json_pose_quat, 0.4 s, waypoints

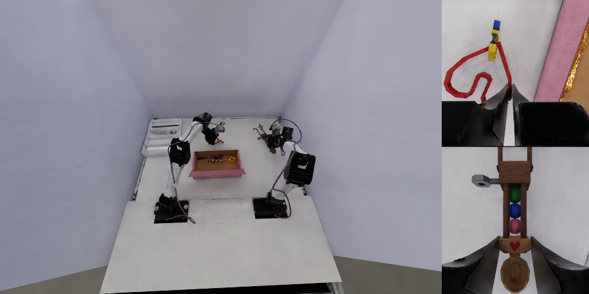R 412 -379 91, 70 16 -69, 28 -96 5, 40. L 442 42 68, -2 -55 -83, -96 -23 18, 4. Camera -167 16 957, 54 -3 -84, -3 -100 1
{"right": {"position": [0.412, -0.379, 0.091], "rotation": [0.030, -0.909, -0.139, -0.392], "gripper": 0.040}, "left": {"position": [0.442, 0.042, 0.068], "rotation": [0.239, 0.767, -0.573, 0.163], "gripper": 0.004}}

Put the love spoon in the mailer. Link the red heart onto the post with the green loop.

{"right": {"position": [0.389, -0.312, 0.124], "rotation": [0.112, -0.879, -0.228, -0.404], "gripper": 0.000}, "left": {"position": [0.438, 0.100, 0.141], "rotation": [0.301, 0.845, -0.417, 0.148], "gripper": 0.000}}
